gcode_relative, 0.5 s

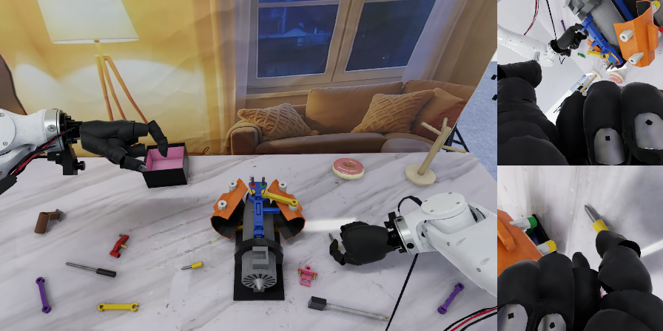R 477 -241 48, 57 16 -81, 7 -99 -15, 24, tips -54 -113 190, -44 -146 200, -50 -116 104, -25 -109 113, -14 -106 108. L 486 180 328, -47 -81 -36, 88 -43 -20, 42, tips -28 111 211, -14 155 213, -23 116 122, -2 109 119, 11 106 111. Camera 88 -19 703, 71 2 -70, 1 -100 -2

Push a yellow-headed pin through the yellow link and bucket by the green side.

T1 G91 G1 X7.9 Y3.3 Z-20.5 A0.5 B-2.0 C-0.5 S26.9
T2 G91 G1 X0.0 Y0.0 Z0.0 A0.0 B0.0 C0.0 S44.7
